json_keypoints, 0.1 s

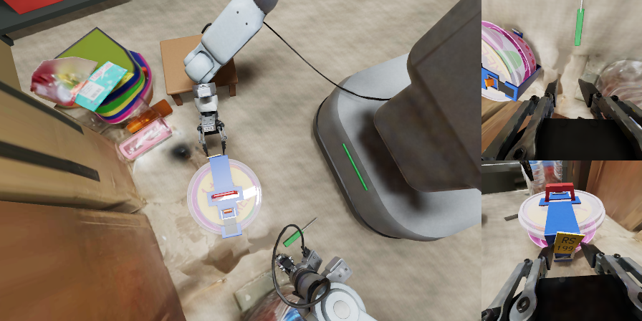R 424 -228 135, 21 82 -53, 97 -23 3, 53. L 365 174 172, 15 -16 -98, -28 94 -19, 39. Camera 418 -16 937, -8 -19 -98, -92 39 0
{"right": {"points": [399.6, -326.8, 198.5, 388.7, -219.9, 133.6, 460.2, -236.5, 135.8]}, "left": {"points": [346.9, 192.8, 288.7, 357.0, 201.7, 165.9, 373.4, 146.2, 177.3]}}

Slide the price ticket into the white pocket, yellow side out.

{"right": {"points": [397.4, -326.6, 196.2, 392.7, -221.7, 131.1, 450.3, -234.9, 132.6]}, "left": {"points": [346.8, 193.1, 288.7, 356.8, 202.6, 165.7, 373.5, 145.9, 177.5]}}
